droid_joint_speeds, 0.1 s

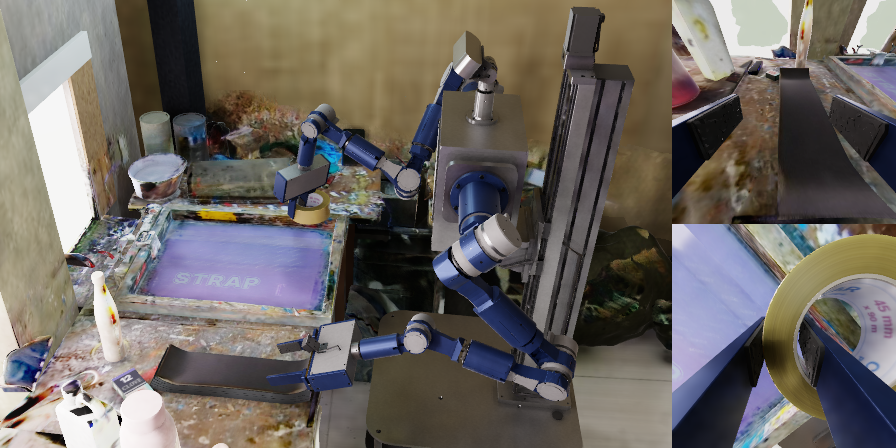R joints -66 131 103 -101 -53 99 22, 471 -228 212, 19 -18 -97, -67 -74 0, 27. L joints -44 -88 108 -146 31 33 -21, 389 395 236, 93 -2 -36, -1 -100 1, 86. Camera 110 1492 1367, 12 -82 -56, -99 -14 0

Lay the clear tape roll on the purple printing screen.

[0.02, 0.09, -0.17, 0.32, 0.01, -0.09, 0.00, 0.86, 0.00, 0.00, 0.00, 0.00, 0.00, 0.00, 0.00, 0.00]
